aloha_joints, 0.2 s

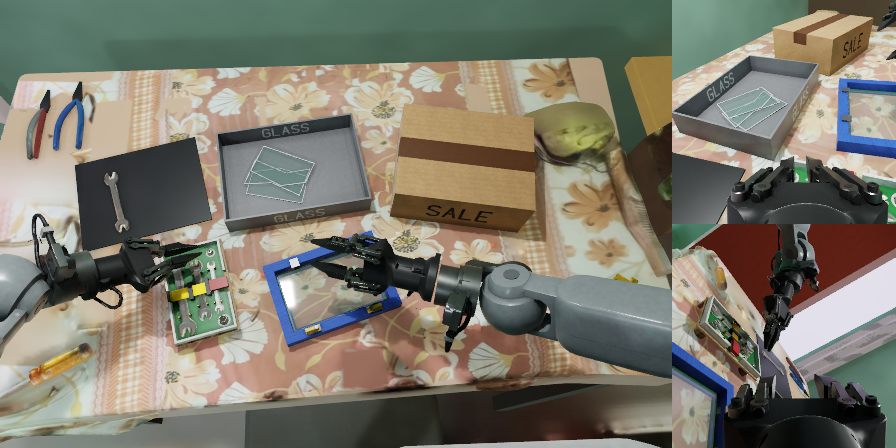R joints 22 27 -92 117 1 18 16, 405 45 152, 31 94 -13, 49 -4 87, 46. L joints -7 -3 60 -102 -58 1 40, 443 261 83, 41 -74 -53, -88 -48 0, 15. Camera 117 26 916, 41 -1 -91, -4 -100 0
[-0.114, -0.047, 1.052, -1.775, -1.015, 0.014, 0.703, 0.17, 0.387, 0.469, -1.600, 2.039, 0.017, 0.315, 0.279, 0.52]

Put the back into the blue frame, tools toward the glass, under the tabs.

[-0.114, -0.047, 1.052, -1.775, -1.015, 0.014, 0.703, 0.15, 0.317, 0.427, -1.608, 1.980, -0.184, 0.387, 0.477, 0.52]
